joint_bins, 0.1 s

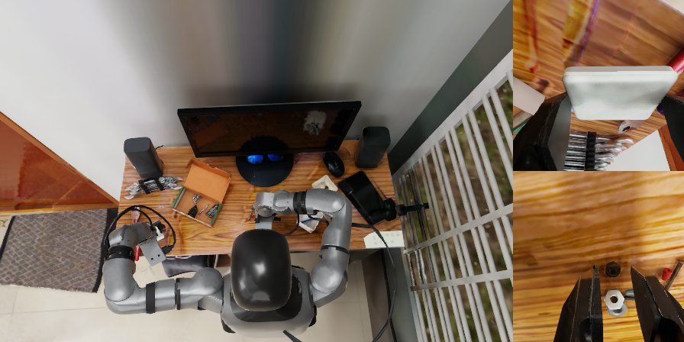R joints -90 -31 92 -4 -6 1 68, 229 -11 22, -3 0 -100, 18 98 -1, 22. L joints -76 115 -88 -4 46 -50 -24, 193 343 61, 21 9 -97, -42 91 -1, 64. Camera -45 11 1092, 39 0 -92, -4 -100 -2

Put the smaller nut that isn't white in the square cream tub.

129 129 129 130 127 127 127 74 128 128 128 128 128 128 128 75
